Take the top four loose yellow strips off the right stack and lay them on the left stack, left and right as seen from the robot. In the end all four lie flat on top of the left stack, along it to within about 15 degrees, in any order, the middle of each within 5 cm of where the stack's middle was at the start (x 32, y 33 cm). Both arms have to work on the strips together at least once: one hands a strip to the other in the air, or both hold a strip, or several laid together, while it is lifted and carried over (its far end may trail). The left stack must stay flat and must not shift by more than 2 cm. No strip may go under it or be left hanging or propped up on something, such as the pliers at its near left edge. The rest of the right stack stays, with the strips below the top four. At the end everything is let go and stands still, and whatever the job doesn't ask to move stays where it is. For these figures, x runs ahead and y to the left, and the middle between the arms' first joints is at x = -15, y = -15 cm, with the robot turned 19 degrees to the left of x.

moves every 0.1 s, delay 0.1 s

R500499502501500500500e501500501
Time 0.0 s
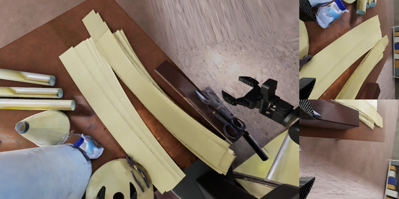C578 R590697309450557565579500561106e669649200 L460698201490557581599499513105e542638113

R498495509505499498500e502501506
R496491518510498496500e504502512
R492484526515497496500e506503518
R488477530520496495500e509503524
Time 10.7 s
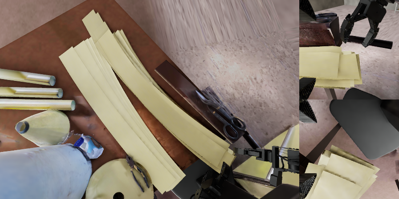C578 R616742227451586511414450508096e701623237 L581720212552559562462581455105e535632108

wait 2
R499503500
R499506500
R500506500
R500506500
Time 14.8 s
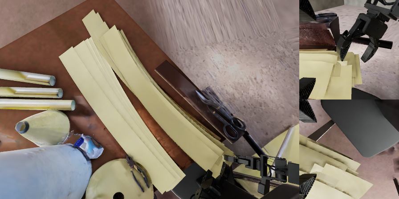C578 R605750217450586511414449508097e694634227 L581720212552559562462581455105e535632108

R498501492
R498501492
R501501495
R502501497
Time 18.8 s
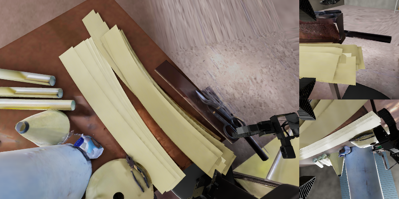C578 R584692249404525486473405515104e700610257 L570720204552559562462581455105e528626104

R483490518499499507500
R482490521500500507500
R485490517500500506500
R487491514500500505500
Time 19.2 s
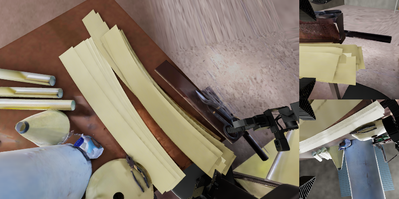C578 R579690255403517484480404517104e697616257 L570720204552559562462581455105e528626104

R490492511501500504500
R491492509501500504500
R492493508500499504500
R492493508500499503500
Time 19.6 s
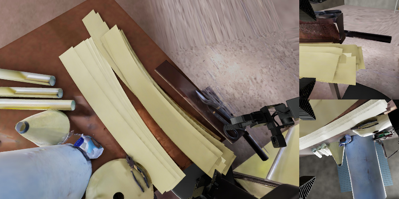C578 R576688258402513483484403518104e696619257 L570720204552559562462581455105e528626104

R493494508501500503500
R493493507501500503500
R493494507501500503500
R494494506
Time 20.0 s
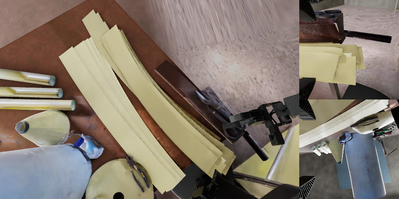C578 R575688260402511483486403518104e694621257 L570720204552559562462581455105e528626104

R496495504
R497495502
R497495502
R497495502
R497495502
R497496502
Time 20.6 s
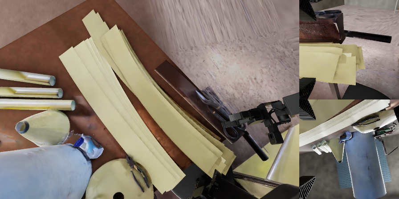C578 R574687260402511483486402518104e694621258 L570720204552559562462581455105e528626104

R498497501
R499498500
hold
hold
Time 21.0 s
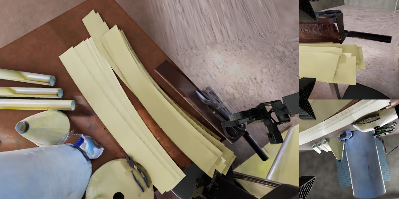C578 R573686260402510483487402517104e694622258 L570720204552559562462581455105e528626104

hold
R500501500500500500481 L498504497503500498474
R500502500500500500481 L496509494505500496474
R500504499500500500465 L493520487508500493460
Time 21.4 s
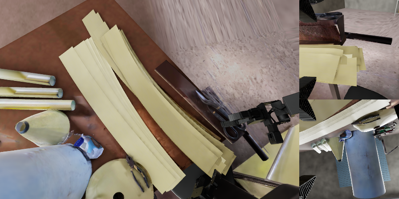C578 R573687261402510483487402517092e694622258 L569721204554555564464584458090e527628106

R500505498500500500473 L491524485512500489465
R500507497499500500466 L491533484512500489460
R499509497499500500476 L493536488512500490470
R499510497500500500479 L500531497510500491481
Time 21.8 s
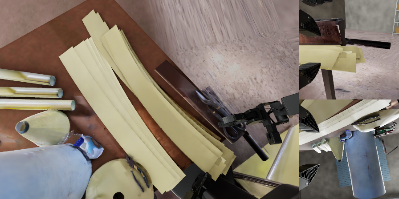C578 R573689260402509483488402517054e693624257 L566731198561531573479595476042e526636113

R498510498500500500488 L504527504508500492493
R498509498499500499494 L509515511505500495500
R498508498 L512508514
R499508498 L514501515
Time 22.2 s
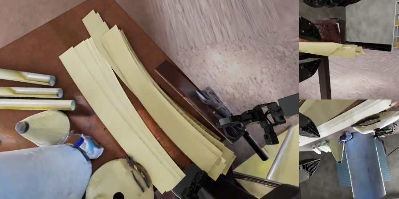C578 R572692259402510483487402517043e692626256 L568738202563522575486598484036e528645122

R499508498 L515500515
R499507498 L514498513
R499506498 L512497512
R499505498 L508493507501500499500
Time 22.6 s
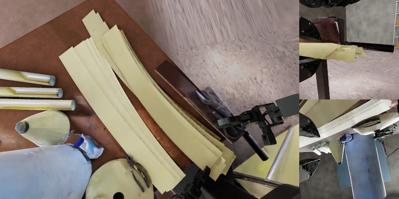C578 R572694259402510483487402517043e691628256 L572738206562522575486598483036e530647124

R499504498 L505489503501500498500
R499504498 L503481500501501496488
R500504498 L501474499502501495488
R500503499 L500465500503500492476
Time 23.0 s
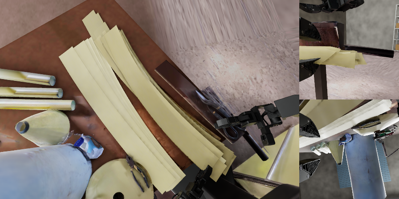C578 R571696258402510483487402517043e690629255 L572732207564518575490598485028e529645122

R500502499 L500461500504499490481
L500472500503500493487
L501472501502500494485
L500465502502500493488
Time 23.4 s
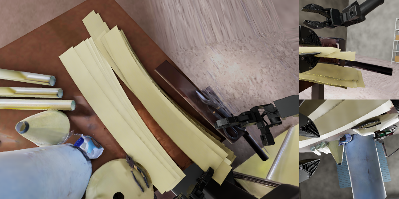C578 R571696258402510483487402517043e690629255 L572721207564510576499599488009e527642118

L501467502502500494493
R498500499 L500468503500500495495
R497500499 L500464504499500495495
R496500499 L499464503499500496495
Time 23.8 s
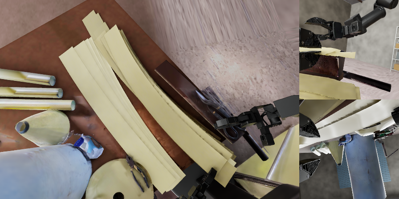C578 R571696258402510483487402518043e690629255 L571707209564505576507599487005e524636113

R496499500 L500467503499500497496
R496499500 L500470503499500497496
R497499500 L501474502499501497496
R497498500 L501479502
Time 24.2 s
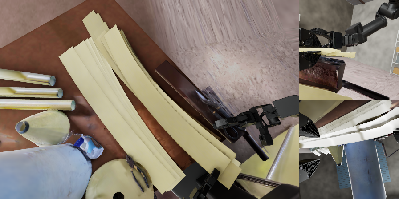C578 R570696258402510483487402517043e689630255 L569697210564505577510598485005e522631109

R497499500 L502482501499501498496
R497498500 L502487501
R498499500 L502489500
R498499500 L502489500
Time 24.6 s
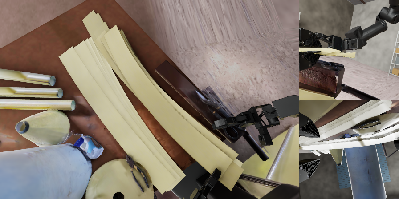C578 R569696258402510483487402518043e689630255 L569693210565506576511598483005e520628108

R498499500 L503489501
L503490501500500499496
L502489501
R499499500 L502489501500500498496
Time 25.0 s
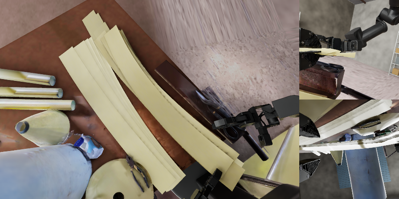C578 R569696258402510483487402518043e689630255 L569690211564506576511598483005e520627107

R498499500 L502491501
R499500500 L502494500
L502495500
L503496500
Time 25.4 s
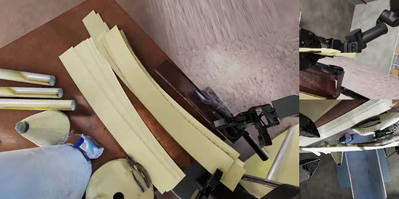C578 R568696258402510483487402518043e689631255 L569689211564506576512598482005e520626106

L503496500
L503496500
L503496500
L502496500
L502497500
L501498500
hold
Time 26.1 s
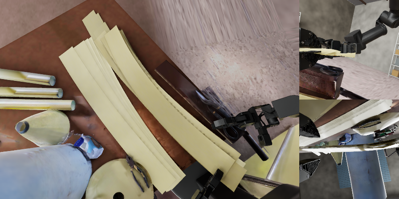C578 R568696258402510483487402518043e688631255 L569688211564505576513598483005e520626106

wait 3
R491501498
R482501496
R471501494500500501495
R466502494501500501495
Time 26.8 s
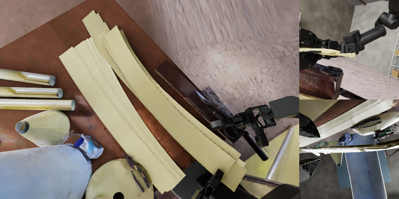C578 R562696256402510483487402518042e686634254 L569688211565505576513598483004e520626106

R473502496
R477501497500500500490
R475503497500500499491
R477501496500500500494
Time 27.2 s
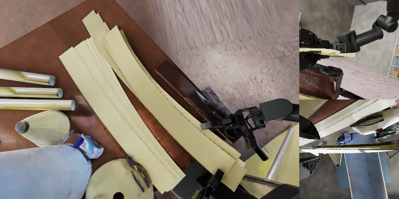C578 R551698254402510482487402517032e680640253 L569688211565505576513598483004e520626106

R483500497
R492501499500500500469
R497500500500500500469
R500501501500500500479
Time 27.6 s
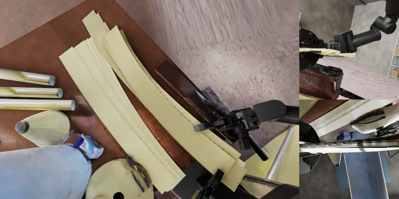C578 R547698254402510483487402517014e677643252 L569687211565505576513598483005e520626106

R500499500500500501495 L500502500
R500498501500500501495
R500498501500500500495
R499498501 L499502500
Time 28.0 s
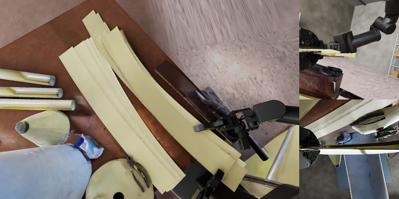C578 R547698254402510483487402517006e676643252 L569687211565505576513598483005e520626106

R499498501501500501495 L499503500
R498498500 L498504499501500501496
R497498500502500502495 L497505499502500502496
R492499499502500503495 L493507498502500503496
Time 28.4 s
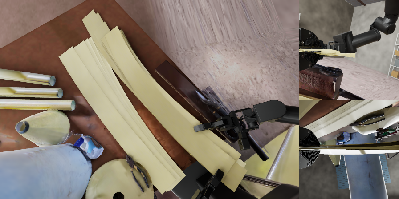C578 R547699253402510482487402516006e676643252 L569688210565504576512598484005e520626106

R488498499502500503495 L489508498502499503495
R478496498502500503495 L481507497502499502495
R471495497502500503495 L474508496502499502495
R464495495502499503495 L467508495501499503495
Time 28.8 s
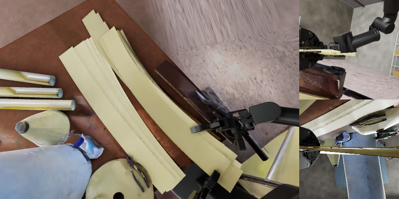C578 R542700252402509482488402513006e672646252 L565690209564503577511599487005e518626107

R461495494501499503495 L464507494501498503495
R467495495 L470506495
R468495495501499502494 L471505495
R464495494 L467505494
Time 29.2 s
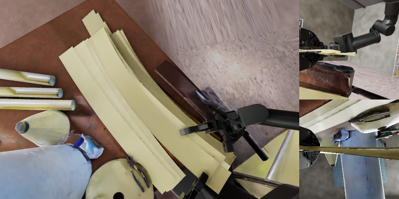C578 R529700250402508480489401511007e662651251 L553691207563502578510599489005e513625108

R461494494 L464505494500499502495
R461494494500499503494 L464505494500498502495
R460494493 L464505494
R462493494500499502494 L465504495499498501495
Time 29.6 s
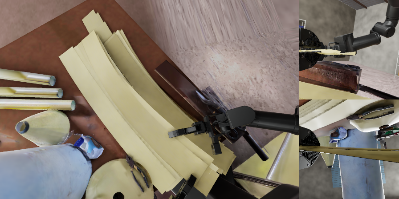C578 R514702246403508479490401511007e649654250 L538692204561502579510599490006e507623110

R462493494499499501494 L465503495
R460493493499498502494 L464503494
R467492495 L470503495499499501495
R470492496499499502494 L473502496
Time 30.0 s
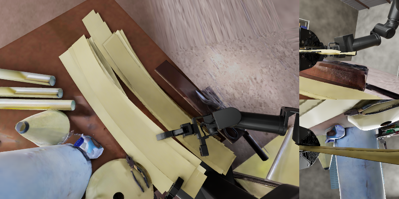C578 R501702244403508477489401511007e636656250 L526692202560502580510599489006e502622112

R469493495499499501494 L472502495498499500494
R472491496499499500494 L475500496497499500495
R479492497498500500494 L481499498497499499495
R486493498497500500494e488495508 L488499498
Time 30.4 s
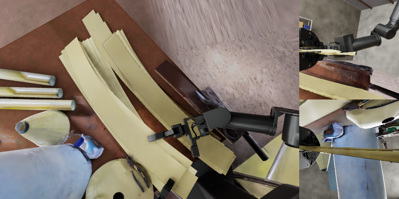C578 R492702243403510476487402512007e627655251 L517691201559503581513598487005e498621114

R490494498e491495509 L491498499498500500495
R494494498499499500495 L495498500498500499495
R496495499 L497498499498500499495
R497496499 L498499500
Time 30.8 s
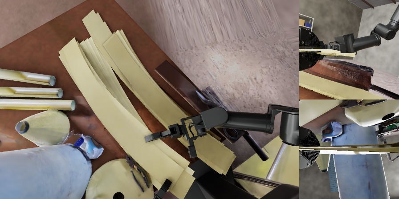C578 R490701242404510475486402515006e625654252 L516690201559504581514598485005e497619114

R497496499499500500495 L498499500
R498497499499500500518
R498496500500500500518e499498505
R498497500500500500515e499498505
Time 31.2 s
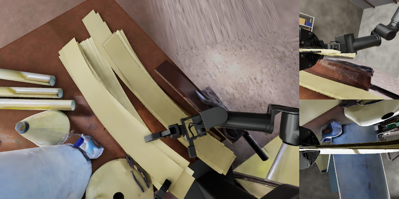C578 R489700242403509476486402516017e625654253 L515690201559504581514598484005e497619114

R501501499500499500506
R502503499
R501504500
R501503500
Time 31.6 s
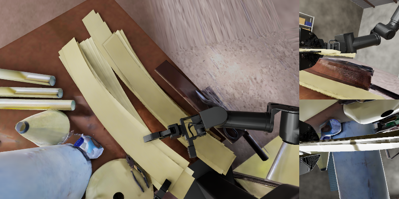C578 R489699242404509475487402516022e625653253 L515690201559505581514598484005e497619114

R501503500
R503502500500500499514
R505501502500500499514
R518498505500500500513
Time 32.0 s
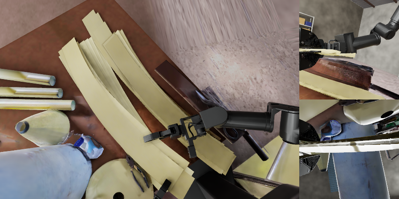C578 R490700242404510475486402516032e627653254 L515690201559505581514598484005e497619114

R531498508500500500506
R525501506
R524498505 L500501500
R529495505 L501504500
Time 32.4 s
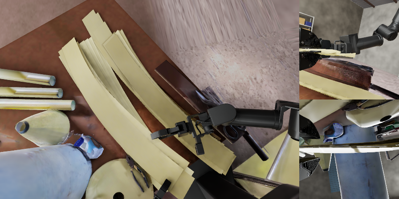C578 R499698245404509475486402516038e636653256 L515690201559505581514598484005e497620115

R530499508 L501504500
R529496507 L502518498501500501496
R530491507 L503531496502500502496
R525495507 L504528497502499502496
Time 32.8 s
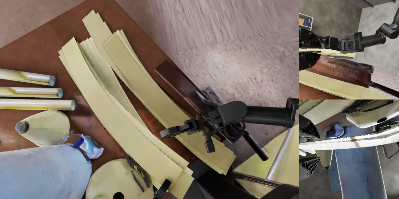C578 R512697248404510475486402516038e647652258 L516697200559504580512598486004e498623116

R522495505 L504528498502499502508
R524492505 L503533497503499502500
R525493507 L504534497503499502500
R527490508500500500529 L504533498500500506518
